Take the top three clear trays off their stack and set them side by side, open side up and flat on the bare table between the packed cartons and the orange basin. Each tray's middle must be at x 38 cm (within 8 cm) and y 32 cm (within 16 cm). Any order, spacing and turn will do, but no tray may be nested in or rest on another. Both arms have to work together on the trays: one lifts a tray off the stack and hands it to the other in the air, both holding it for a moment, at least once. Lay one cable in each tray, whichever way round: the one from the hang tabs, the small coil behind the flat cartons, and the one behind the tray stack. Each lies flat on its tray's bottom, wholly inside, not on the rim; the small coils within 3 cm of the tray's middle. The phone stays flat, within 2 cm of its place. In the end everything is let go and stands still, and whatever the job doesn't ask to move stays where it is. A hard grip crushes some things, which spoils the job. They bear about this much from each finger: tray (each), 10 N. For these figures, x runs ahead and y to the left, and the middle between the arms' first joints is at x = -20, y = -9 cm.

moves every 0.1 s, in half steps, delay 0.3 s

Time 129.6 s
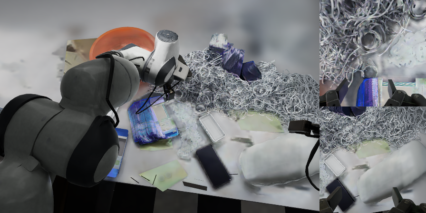C563 R607642298510594532595500470088e594570156 L509711373499600500541500409065e459590278

L511532507502466500500
L513530509502470498500
L515532511502468498500
L517532514502466496500
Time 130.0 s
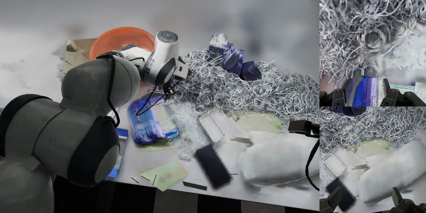C563 R607642298510594532595500470088e594570156 L508712373498600500551500414058e459590278

L520532516502462496500
L522530518503468494500
L524530520503474494500
L524532520503480494500
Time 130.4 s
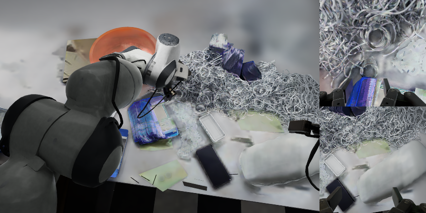C563 R607642298510594532595500470088e594570156 L508715372497600499561501421058e460591278

L522532518501484494500
L522534518501484494500
L522534518501484494500
L522534518503486494500
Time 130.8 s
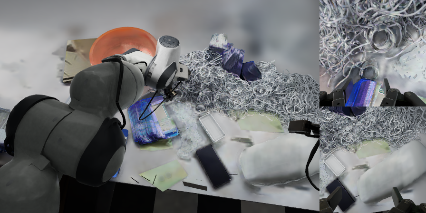C563 R607642298510594532595500470088e594570156 L508717372497600499568502426058e461593278

L522534518503488494500
L522534516503488494500
L522534516503490494500
L520534516503490494500
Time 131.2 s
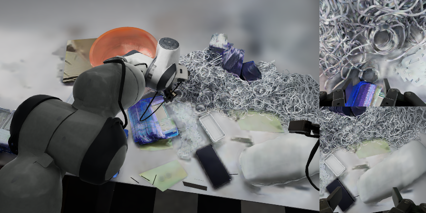C563 R607642298510594532595500470088e594570156 L508720372497600499570501428058e462594279

L520532516501490494500
L519526514502490496500
L520520516502490496500
L520516516503490494500
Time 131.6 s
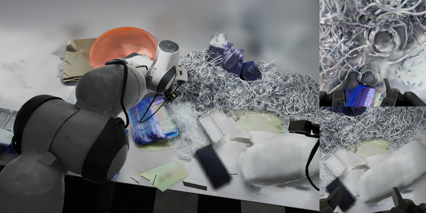C563 R607642298510594532595500470088e594570156 L508723372497600499570501428058e462595280

L520514516503490494500
L519514514503490494500
L515514513502492496500
L511512509
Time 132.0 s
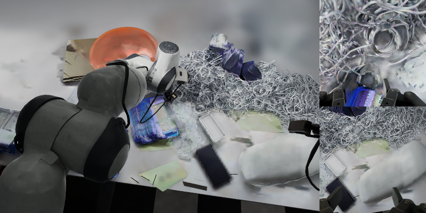C563 R607642298510594532595500470088e594570156 L508724372497600499570501429058e463596280

L507508507
L502502504
hold
L498496500
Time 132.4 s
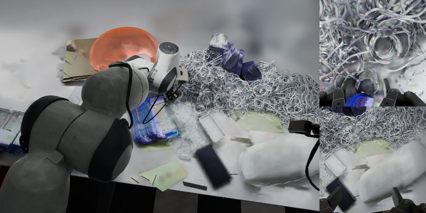C563 R607642298510594532595500470088e594570156 L510726374499600500573500431058e464598281

L498496498
L498496496
L498498496
L498498496
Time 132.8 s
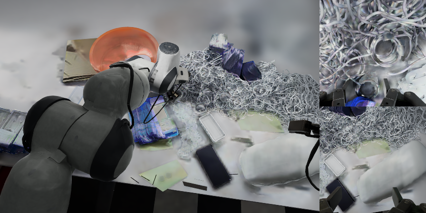C563 R607642298510594532595500470088e594570156 L511726375500600500573500432058e464599281

L498498496
L498498496
L498498496
L498498496
L498498496
L498498496
L498498496
L498498496
L498498496
L498498496
L495498494
L493498491
L493498493
L495498494
L498498498500502500468
L500500500500502500468
L500500500500502500469
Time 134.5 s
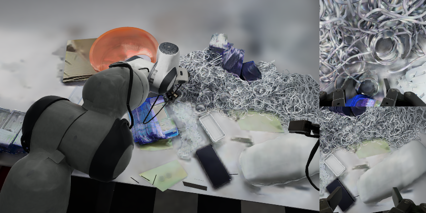C563 R607642298510594532595500470088e594570156 L510726374499600500573500432058e464598281

L500500500500502500483
L500502500500502500483
L500500500500502500483
hold
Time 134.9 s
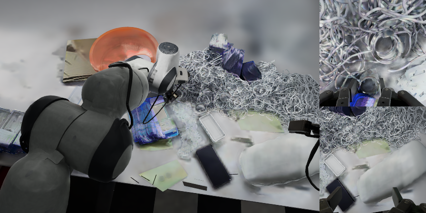C563 R607642298510594532595500470088e594570156 L510726374499600500573500432043e464598281

hold
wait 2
L512496505
L523492510
L527470512
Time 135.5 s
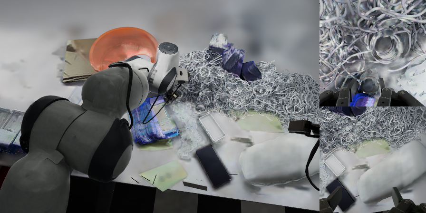C563 R607642298510594532595500470088e594570156 L510726374499600500573500431043e464598281

L530448515
L525426514
L521410512
L515430509
L511456507
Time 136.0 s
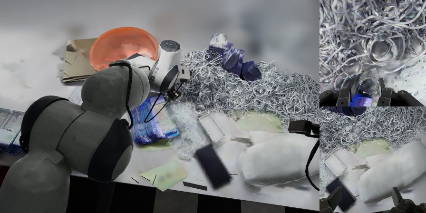C563 R607642298510594532595500470088e594570156 L512722374500600499572499431043e464597280

L509482505
L506500503
L506506503
L506506503
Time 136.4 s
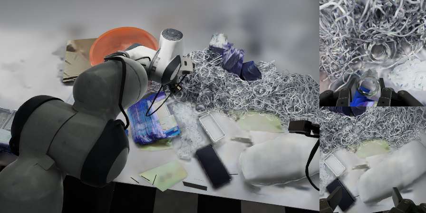C563 R607642298510594532595500470088e594570156 L514712375501600499572499431043e463593278

L507504505
L507504507
L505504510
L501502510
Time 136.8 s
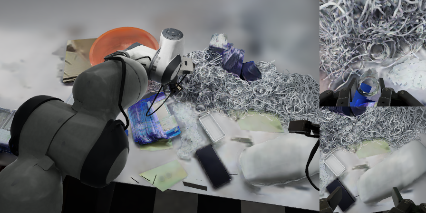C563 R607642298510594532595500470088e594570156 L514712375500600499572499431043e463593278

L497502508
L495500507
L494500505
L494498503
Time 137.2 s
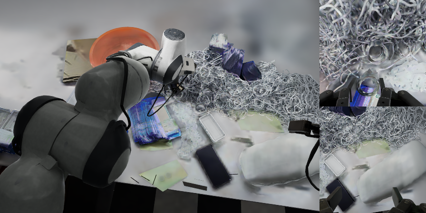C563 R607642298510594532595500470088e594570156 L515712375500600499573499431043e463594278

hold
hold
hold
hold
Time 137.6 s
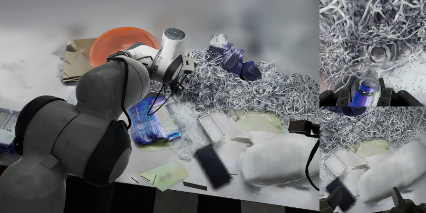C563 R607642298510594532595500470088e594570156 L515712376500600499573500431043e464595279

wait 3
L478486496500496500490
L455472492500494500490
L428460486500490500490
L411452476500488498490
L413452470500488498490
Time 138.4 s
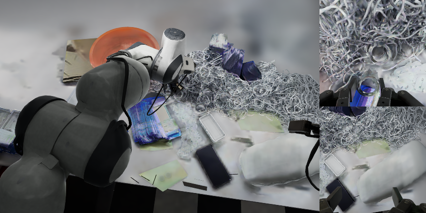C563 R607642298510594532595500470088e594570156 L514712376499600500573501432043e463594278

L408460462500488496490
L410468458500488496490
L410476458499488494490
L408482456501490494490
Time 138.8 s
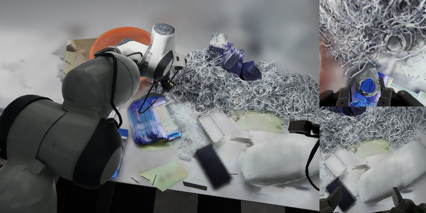C563 R607642298510594532595500470088e594570156 L502707376497600500577502436043e460589276

L406486456501490494490
L408488456501492494490
L408490456501492492490
L410492456503494492490
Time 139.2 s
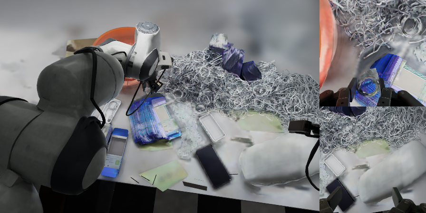C563 R607642298510594532595500470088e594570156 L488704373496600499581502441043e454582273

L412492458503494492490
L410494460503494492490
L410494462503494492490
L413494466503494492490
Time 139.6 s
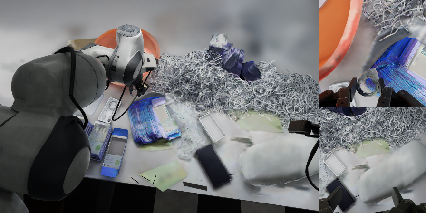C563 R607642298510594532595500470088e594570156 L474703369496600499584503446043e449577269

L411496470503494492490
L411498476503492492490
L414500480503492492490
L413504488503492490490
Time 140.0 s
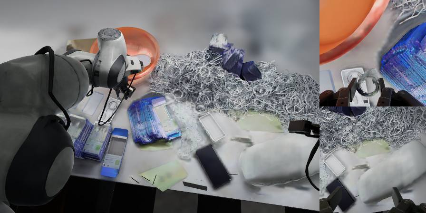C563 R607642298510594532595500470088e594570156 L459704366495600498587503451043e444573266

L415506494505492489490
L418508500505492489490
L420516503505492489490
L422524507505492489490
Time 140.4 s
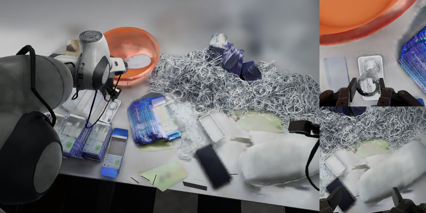C563 R607642298510594532595500470088e594570156 L445705364495600498590504456043e440572265

L429532511505492489490
L445548513503494492490
L461556514503496492490
L477556516503498492490
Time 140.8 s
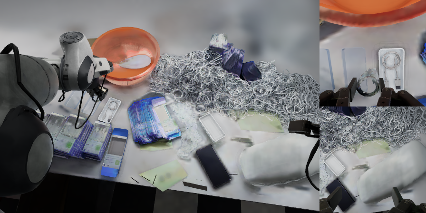C563 R607642298510594532595500470088e594570156 L431706365496600498592503461043e436572267

L488550519505500491490
L494536519505502491490
L498528518505502491490
L501524516505502491490
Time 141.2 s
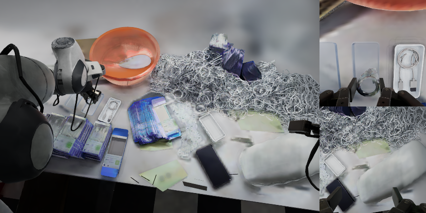C563 R607642298510594532595500470088e594570156 L423713365496600497593503464043e434575270

L503522516505502491490
L505524516505502491490
L505526514505502491490
L505526514505502491490
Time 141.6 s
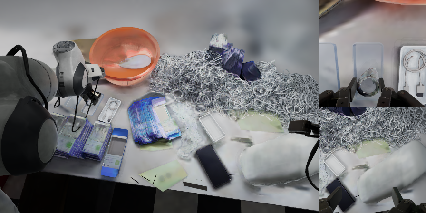C563 R607642298510594532595500470088e594570156 L422717365496600497593503464043e434577273

L505522514505500491490
L507516513505500489490
L507510513505500489490
L507506513505502489490
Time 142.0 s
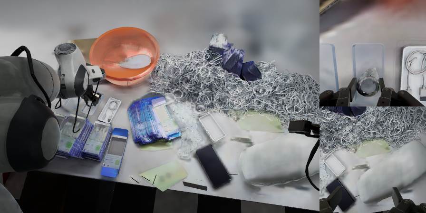C563 R607642298510594532595500470088e594570156 L421720365495600498593504463043e435579274

L507504513505502491490
L509504511505502491490
L507506509503502492490
L505506506501502494490
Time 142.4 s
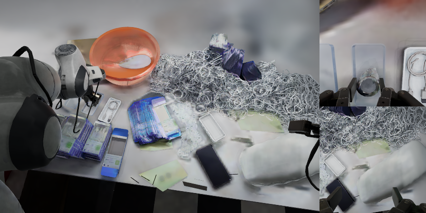C563 R607642298510594532595500470088e594570156 L421721366496600498593503464043e435579275

L502504504
hold
hold
hold
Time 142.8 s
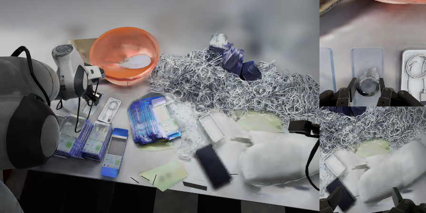C563 R607642298510594532595500470088e594570156 L422721367499600499593500463043e434580275

hold
hold
hold
L500504498
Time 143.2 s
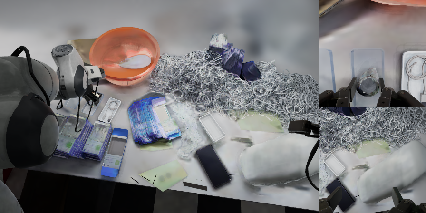C563 R607642298510594532595500470088e594570156 L422722367500600499593500463043e433580276

L500508498
L500508498
L500506498
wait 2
L500500502502500502515
L500500502502500502515
L500502500500500502515
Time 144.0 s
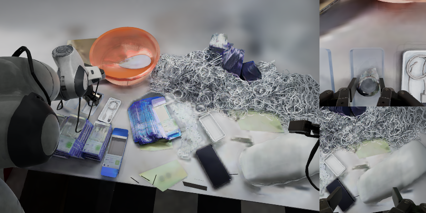C563 R607642298510594532595500470088e594570156 L422722367500600499593500463043e433580276

L500502498500500500509
hold
hold
hold
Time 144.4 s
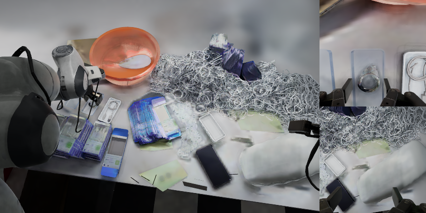C563 R607642298510594532595500470088e594570156 L422722367500600500593500463058e433580276

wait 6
L500476496
L499452494
L505414491
L511380485
L543366470498502502530
L573366459496502502530
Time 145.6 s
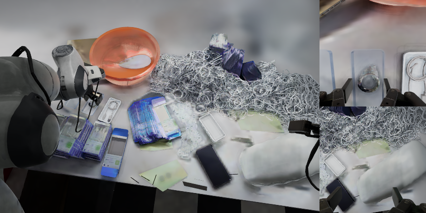C563 R607642298510594532595500470088e594570156 L422721368500600500593500463058e433579275

L590404452496500504529
L592440449495500507518
L584472452495500509505
L553488461495500509500
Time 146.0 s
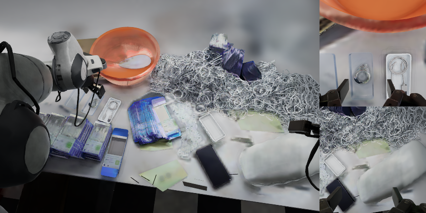C563 R607642298510594532595500470088e594570156 L431705368502600502592498461076e434573267

L551492469497498508500
L554490473497498508500
L566486476499498508500
L554486479499498508500
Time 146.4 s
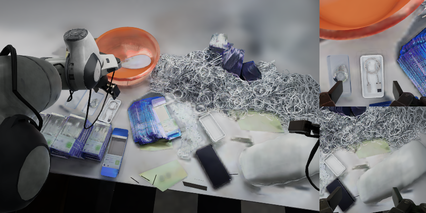C563 R607642298510594532595500470088e594570156 L446701364503600501592498460088e438569262

L559484483499500508500
L561484486499500508500
L569484490499500508500
L554484493501498508500
